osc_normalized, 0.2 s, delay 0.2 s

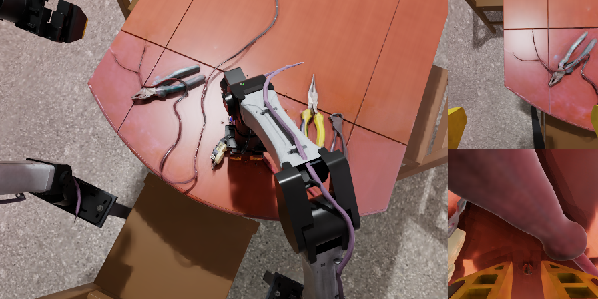R 258 -36 19, -19 -9 -98, 38 -92 2, 22. L 272 356 308, 46 1 -89, 2 -100 0, 94. Camera 46 -74 791, 25 12 -96, 41 -91 0

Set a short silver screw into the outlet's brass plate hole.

[0.002, 0.002, 0.000, 0.002, 0.004, -0.001, 0.56, 0.000, 0.000, 0.000, 0.000, 0.000, 0.000, -1.00]
